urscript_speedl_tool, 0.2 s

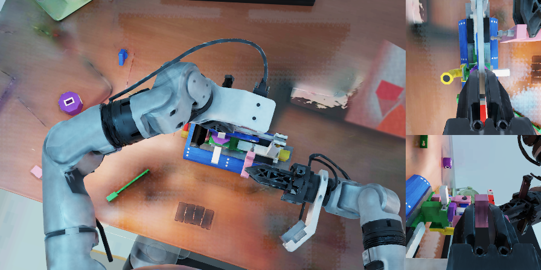R 81 830 130, -96 2 28, -2 -100 -1, 13. L 46 803 200, 44 89 -12, -26 0 -97, 6. Camera 961, 0 97 23, 100 0 0

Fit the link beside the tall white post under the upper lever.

speedl(in_tool([-0.007, -0.005, 0.000, 0.00, 0.00, 0.00]), a=5) # right
rq_move(255) # right
speedl(in_tool([-0.001, -0.001, -0.001, 0.01, -0.01, -0.01]), a=5) # left
rq_move(255) # left
